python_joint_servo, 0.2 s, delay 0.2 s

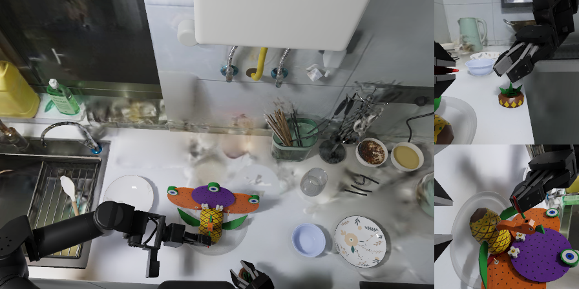R joints -16 -85 85 -147 -37 -3 -35, 215 -112 92, 65 57 -50, 66 -75 0, 34. L joints -64 59 -93 -114 -39 -31 1, 287 -4 133, -5 -94 -34, 1 34 -94, 9. Camera 52 -26 1252, 45 0 -89, 5 -100 2
right.servo_j([-0.285, -1.476, 1.491, -2.572, -0.652, -0.049, -0.616])
right.gripper.move(0.034)
left.servo_j([-1.121, 1.031, -1.620, -1.990, -0.679, -0.548, 0.026])
left.gripper.move(0.009)

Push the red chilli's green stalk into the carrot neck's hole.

right.gripper.move(0.035)
left.servo_j([-1.131, 1.021, -1.617, -1.965, -0.650, -0.562, 0.016])
left.gripper.move(0.000)
